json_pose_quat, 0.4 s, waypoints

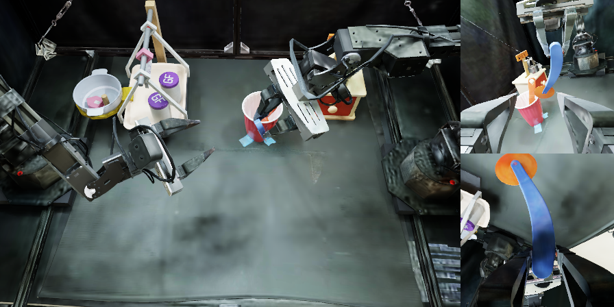R -24 -57 257, -1 46 -89, -87 -44 -22, 26. L -33 61 228, 52 -85 -3, -81 -48 -33, 54. Camera -427 -3 812, 52 1 -85, 3 -100 0
{"right": {"position": [-0.024, -0.057, 0.257], "rotation": [0.204, -0.838, 0.491, 0.123], "gripper": 0.026}, "left": {"position": [-0.033, 0.061, 0.228], "rotation": [0.234, 0.556, -0.453, 0.656], "gripper": 0.054}}

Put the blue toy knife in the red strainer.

{"right": {"position": [0.052, -0.051, 0.292], "rotation": [0.274, -0.713, 0.599, 0.240], "gripper": 0.000}, "left": {"rotation": [0.234, 0.557, -0.453, 0.656]}}
